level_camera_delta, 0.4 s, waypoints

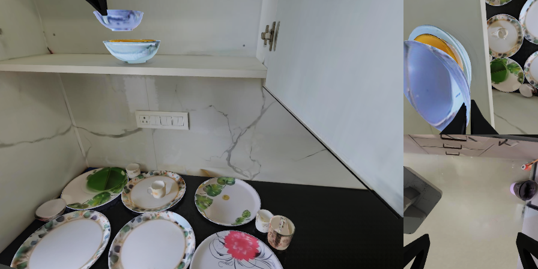R 403 227 -42, 20 96 18, 98 -18 -10, 89. L -236 -43 559, 15 87 48, -25 50 -83, 4. Base. Head 45 28. Camera 715, 0 46 89, 100 0 0

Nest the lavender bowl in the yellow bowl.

R500500500500500500499 L506516562500500500496 B500500500
